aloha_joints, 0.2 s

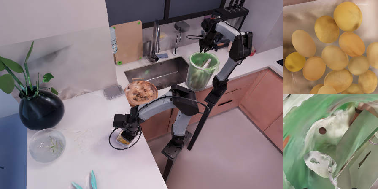R joints -30 81 78 -76 0 18, 236 -387 196, 17 -10 -98, -74 -67 -6, 29. L joints 39 88 49 -40 0 34, 218 429 44, 15 12 -98, 10 -99 -10, 16. Camera -139 727 969, 43 -49 -76, -75 -66 0
[0.688, 1.529, 0.848, -0.703, 0.006, 0.600, 0.16, -0.528, 1.410, 1.355, -1.321, 0.000, 0.312, 0.30]

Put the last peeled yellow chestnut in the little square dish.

[0.687, 1.535, 0.865, -0.700, 0.004, 0.599, 0.24, -0.528, 1.410, 1.355, -1.321, 0.000, 0.312, 0.29]
